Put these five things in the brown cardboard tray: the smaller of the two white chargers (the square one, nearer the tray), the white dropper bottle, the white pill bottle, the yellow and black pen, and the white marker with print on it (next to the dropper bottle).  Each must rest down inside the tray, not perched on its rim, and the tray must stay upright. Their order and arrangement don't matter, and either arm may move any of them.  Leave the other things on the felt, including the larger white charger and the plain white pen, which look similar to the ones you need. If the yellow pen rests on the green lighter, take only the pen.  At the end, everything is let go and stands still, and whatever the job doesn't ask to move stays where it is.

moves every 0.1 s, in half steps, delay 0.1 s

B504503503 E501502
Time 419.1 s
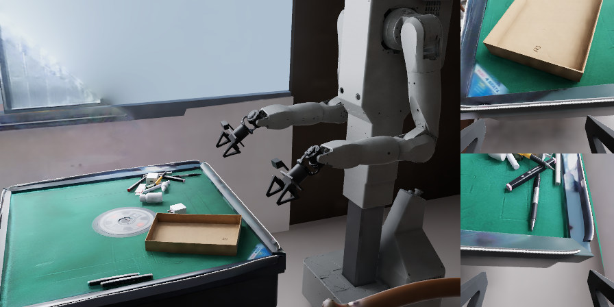C520 R488691788425564483465484593090e632656829 L536688652428562469469512594089e677657708 E500549

L500496496 B508506501
L500496496 B513508500
L499496497 B515510500
L497496497 B517511500
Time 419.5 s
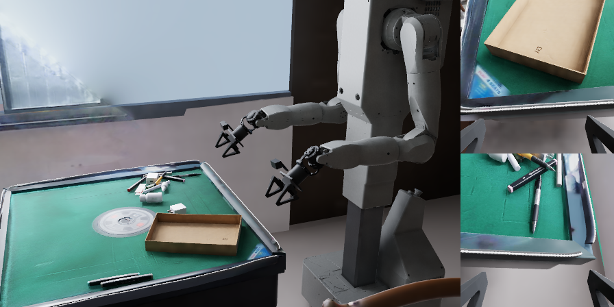C520 R486691786425564483465484592090e630656828 L535688650428562469469512594089e675657706 E500549

L497496497 B517511500
L499496497 B517511500
B516511500
B516511500
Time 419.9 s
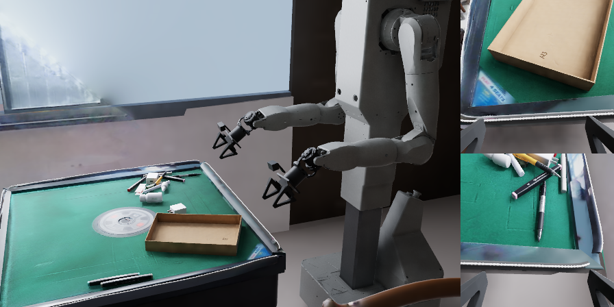C520 R483691782425564483465484592090e627656824 L532688646428562469469512594089e672657702 E500549

B516511500
B516511500
B517511500
B517511500
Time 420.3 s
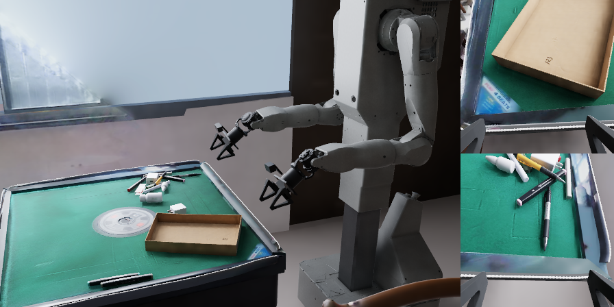C520 R481691778425564483465484592090e625656820 L529688642428562469469512594089e670657698 E500549

B517511500
B517511500
B516511500
B516511500
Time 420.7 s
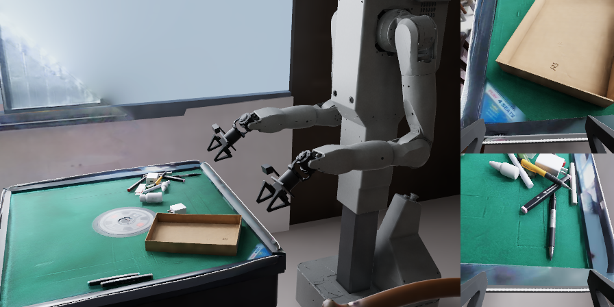C520 R478691774425564483465484592090e622656816 L526688638428562469469512594089e667657694 E500549

B516511500
B516511500
B517511500
B517511500
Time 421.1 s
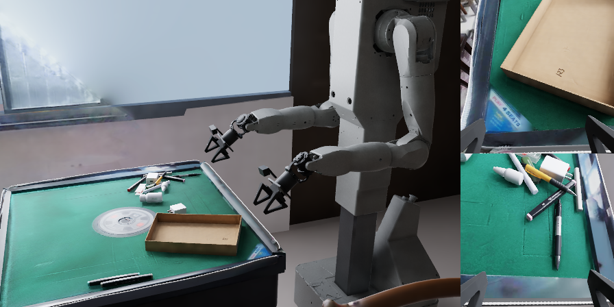C520 R475691770425564483465484592090e619656812 L523688634428562469469512594089e664657690 E500549

B517511500
B517511500
B516511500
B516511500
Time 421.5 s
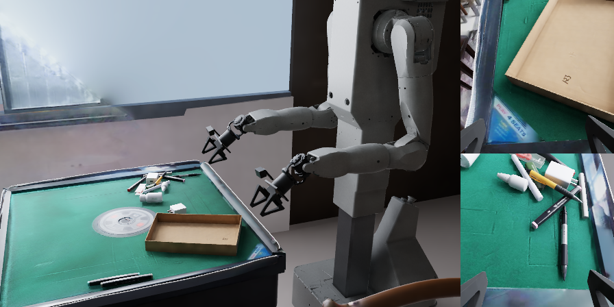C520 R472691766425564483465484592090e616656808 L520688630428562469469512594089e661657686 E500549

B516511500
B516511500
B517511500
B517511500
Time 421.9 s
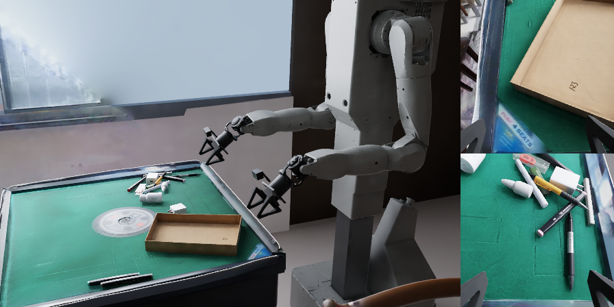C520 R469691762425564483465484592090e613656804 L518688626428562469469512594089e658657683 E500549

B517511500
B516511500
B516511500
B516511500
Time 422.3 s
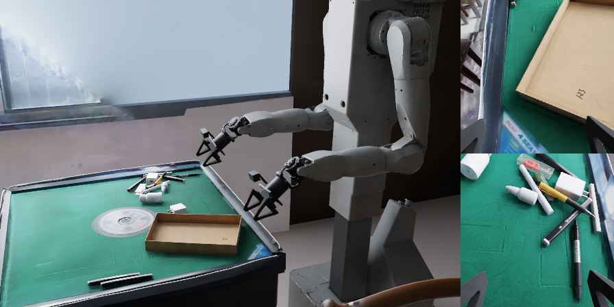C520 R466691758425564483465484592090e610656800 L515688622428562469469512594089e655657679 E500549

B516511500
B517511500
B517511500
B517511500
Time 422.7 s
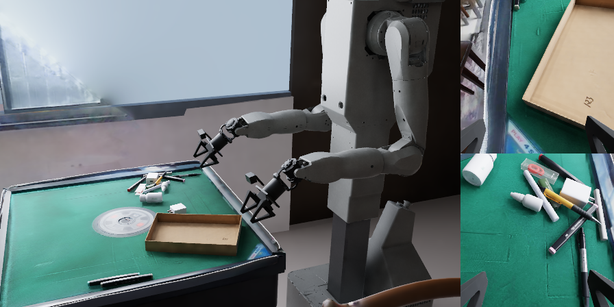C520 R463691754425564483465484592090e607656796 L512688618428562469469512594089e652657675 E500549

B517511500
B516511500
B516511500
B516511500
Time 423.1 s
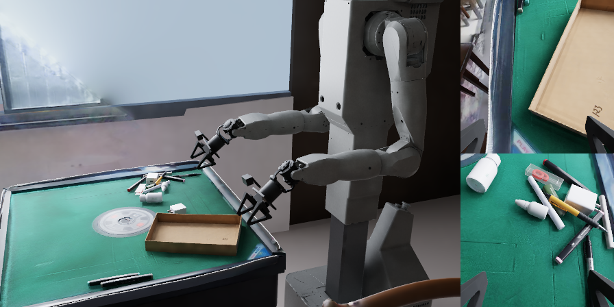C520 R460691750425564483465484592090e604656792 L509688614428562469469512594089e649657671 E500549

B516511500
B517511500
B517511500
B517511500
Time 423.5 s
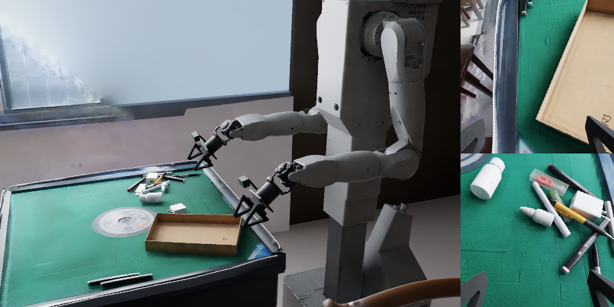C520 R458691746425564483465484592090e602656788 L506688610428562469469512594089e647657667 E500549

B517511500
B516511500
B516511500
B516511500
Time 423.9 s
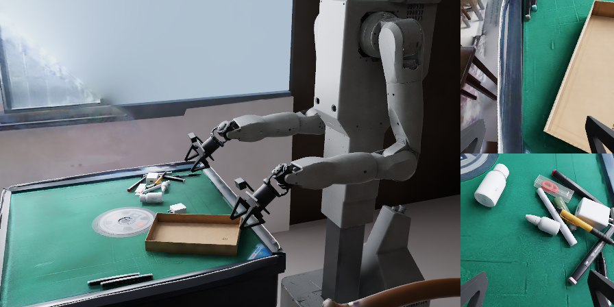C520 R455691742425564483465484592090e599656785 L503688606428562469469512594089e644657663 E500549

B516511500
B517511500
B517511500
B517511500
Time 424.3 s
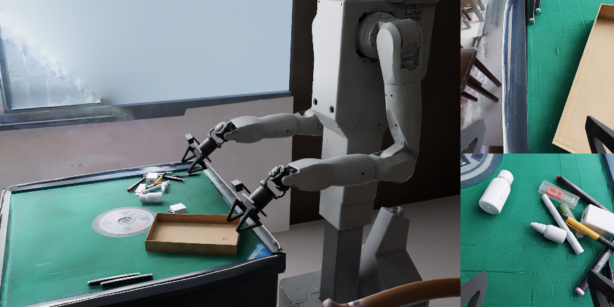C520 R452691738425564483465484592090e596656781 L500688602428562469469512594089e641657659 E500549

B516511500
B516511500
B516511500
B516511500
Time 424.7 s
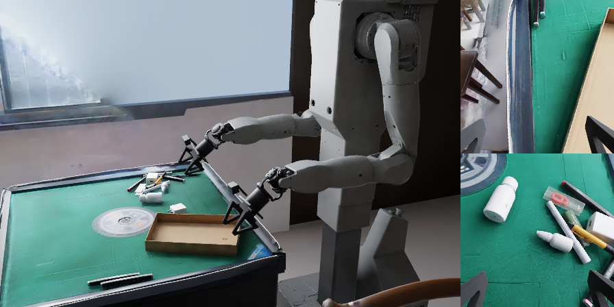C520 R449691735425564483465484592090e593656777 L497688599428562469469512594089e638657655 E500549

B517511500
B517511500
B517511500
B517511500
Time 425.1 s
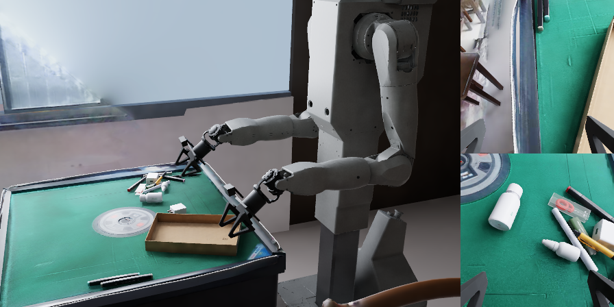C520 R446691731425564483465484592090e590656773 L495688595428562469469512594089e635657651 E500549

B516511500
B512508500
B508506500
B504503500
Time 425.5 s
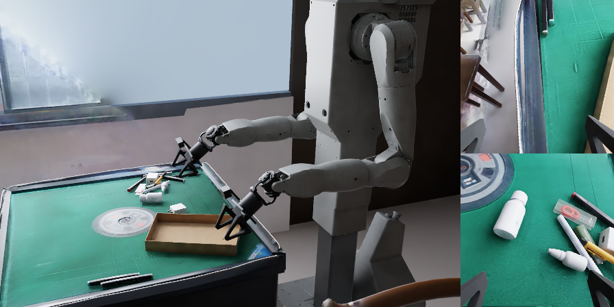C520 R444691727425564483465484592090e588656770 L492688591428562469469512594089e633657648 E500549

hold
hold
hold
R498500506502496488460
R496502509503490474460
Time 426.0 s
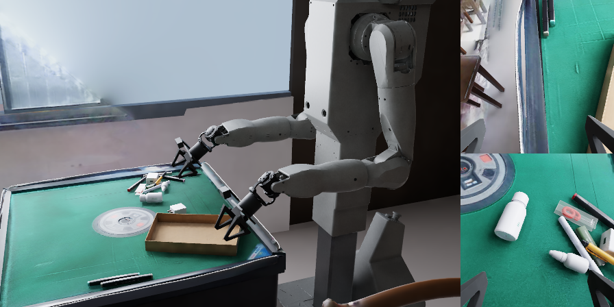C520 R445693727428567483464485592076e585656771 L492688591428562469469512594089e632657647 E500549

R483494523504488472460
R470484536505490476475
R475494550507492475491
R479496533505496487500
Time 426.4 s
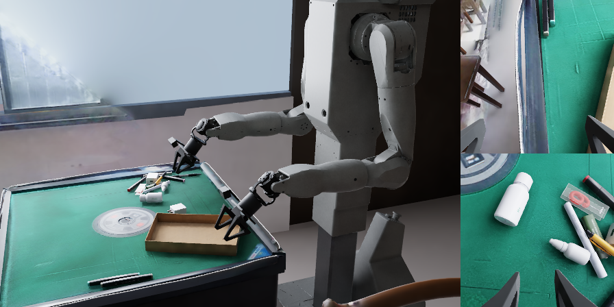C520 R441691730443579478456492589030e575653780 L492688591428562469469512594089e632657647 E500549

R482500542505494481500e378406683
R475506572508490473500e363382690
R462502595509488469500e346358690
R449496613511478470500e334334688
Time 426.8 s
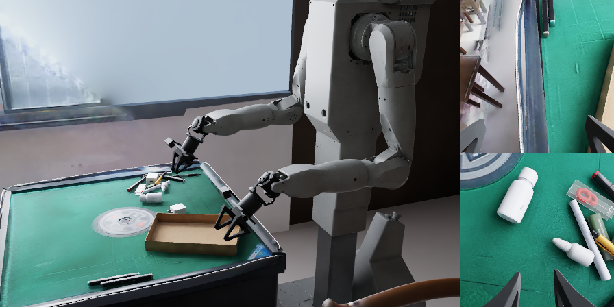C520 R442693730450583475451496587030e564645795 L492688591428562469469512594089e632657647 E500549

R440492631512470468500e330314682
R437496652513458471500e332296676
R431494668514448475500e338286664
R424494687513438481500e349286646
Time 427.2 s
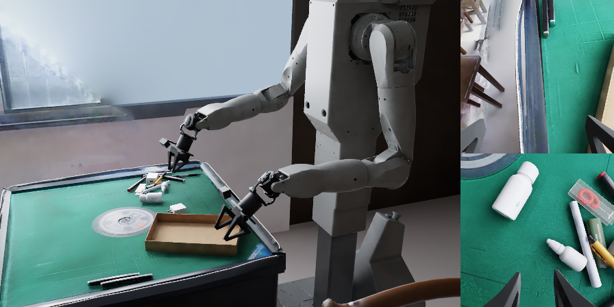C520 R438694733460587470439498579030e550633809 L492688591428562469469512594089e632657647 E500549

R418490702512430485500e362296624
R416494712513424488500e376316597
R417498717514420492500e391344568
R428510699513422494500e409380537
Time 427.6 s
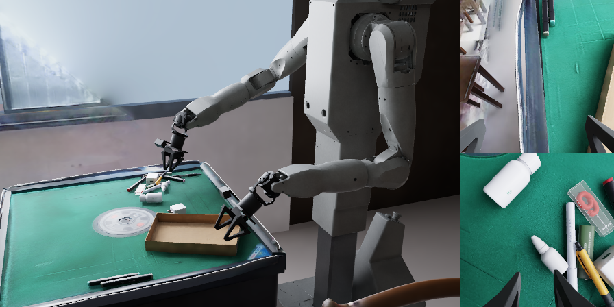C520 R431696743471588462421500561030e536619817 L492688591428562469469512594089e632657647 E500549

R443524675513424494500e422414509
R459532643512436496500e439446492
R472534605510450497500e453472478
R477522562507474498500e472490479
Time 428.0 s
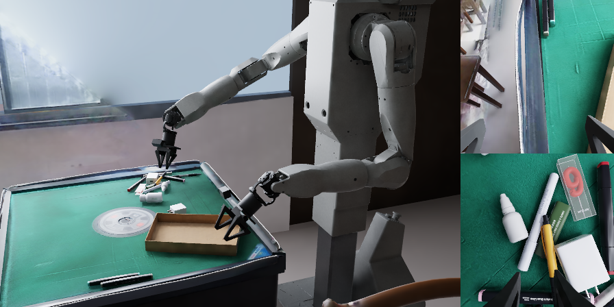C520 R426702763487590458404500529030e528610819 L492688591428562469469512594089e632657647 E500549

R482510519
R495502479
R503506480
R503504493
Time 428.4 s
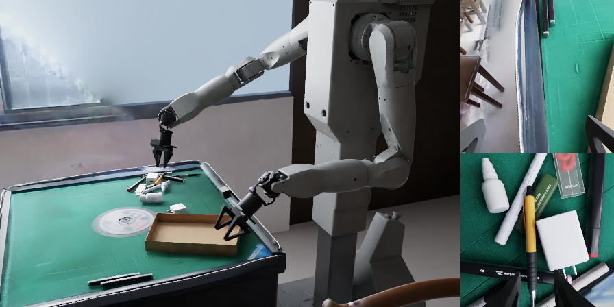C520 R423703766487590459404499528030e525609817 L492688591428562469469512594089e632657647 E500549

hold
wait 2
R506518502500496500492
R510534502500496500492
R510542502500498500495
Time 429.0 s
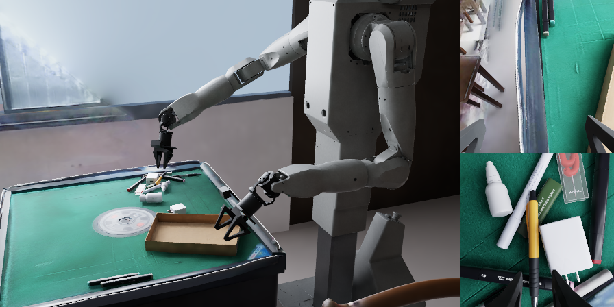C520 R424705766488590459403499526022e525610815 L492688591428562469469512594089e632657647 E500549

R508540495
R504532495
R500524496
R499516497
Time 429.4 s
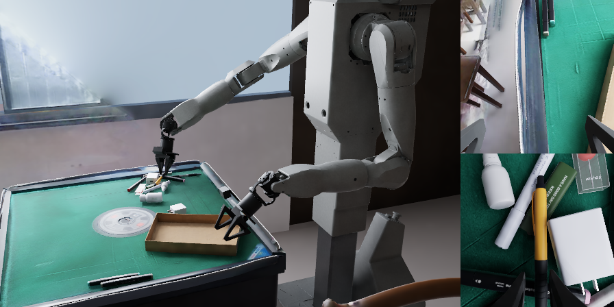C520 R425712766489590458403500525022e525613813 L492688591428562469469512594089e632657647 E500549

R499512497
R499506497
R499502497
hold
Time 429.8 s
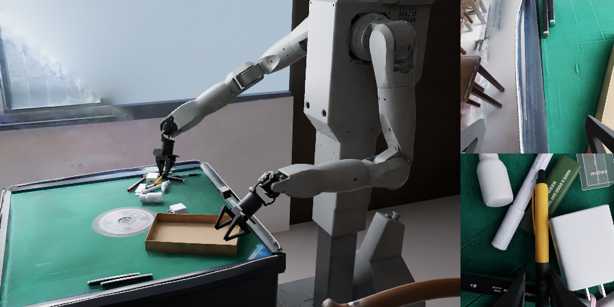C520 R425714766489590458403500525022e525614811 L492688591428562469469512594089e632657647 E500549

hold
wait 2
R499500497500498500478
R498500499500500500478
R502500501501500498488
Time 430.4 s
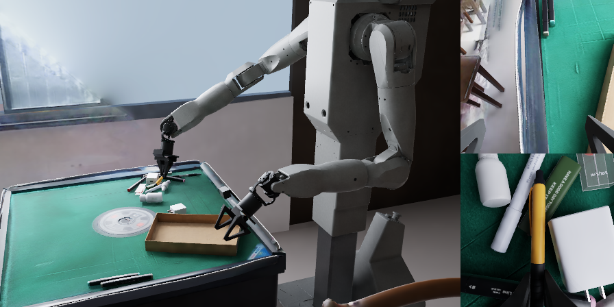C520 R425714766489590458403499525012e525614811 L492688591428562469469512594089e632657647 E500549

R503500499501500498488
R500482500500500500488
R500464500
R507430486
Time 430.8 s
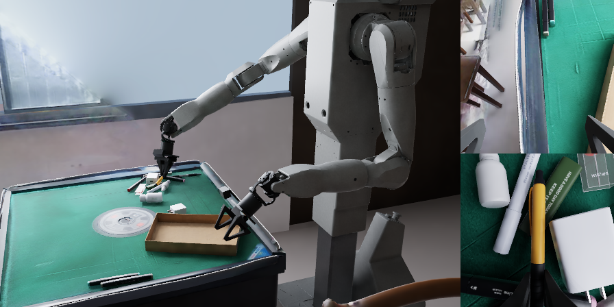C520 R426712764489590458403500524012e525612813 L492688591428562469469512594089e632657647 E500549

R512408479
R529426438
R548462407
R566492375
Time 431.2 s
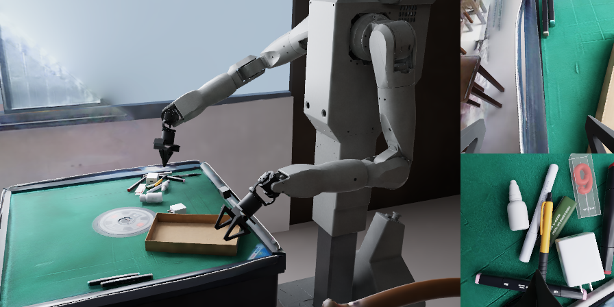C520 R428697755485590460404496527000e527609819 L492688591428562469469512594089e632657647 E500549

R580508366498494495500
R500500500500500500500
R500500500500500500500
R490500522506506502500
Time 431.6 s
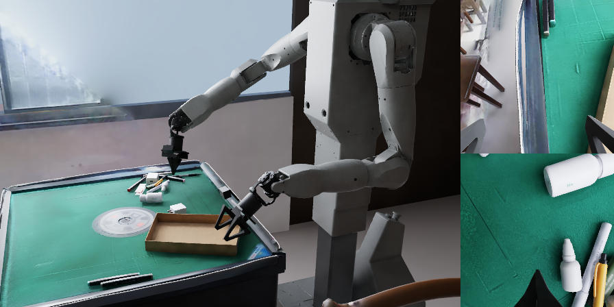C520 R437701742490591459403500525000e528611818 L492688590428562468469512594089e632657647 E500549

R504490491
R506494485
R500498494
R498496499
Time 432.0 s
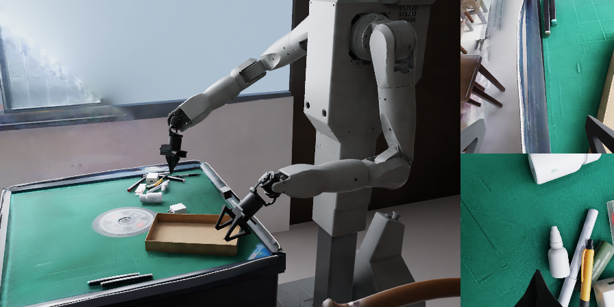C520 R437699741489591460403499524000e528611818 L492688590428562468469512594089e633657647 E500549

R498496499
R488504519500500500530
R476512542500502500530
R457518567500504500522
R451520578
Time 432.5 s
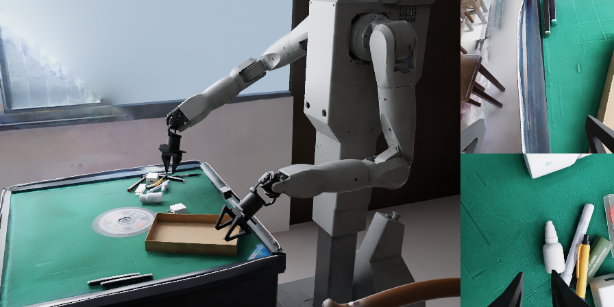C520 R434701747489590459403500525029e527611818 L492688590428562468469512594089e633657647 E500549

R456516565500504500500
R468512546
R482510525
R488508515
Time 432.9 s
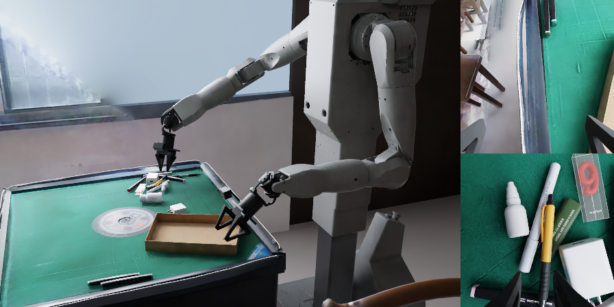C520 R427704758488590459404500527029e526610816 L492688590428562468469512594089e633657647 E500549

R491504512
R492502510
R495502507
hold
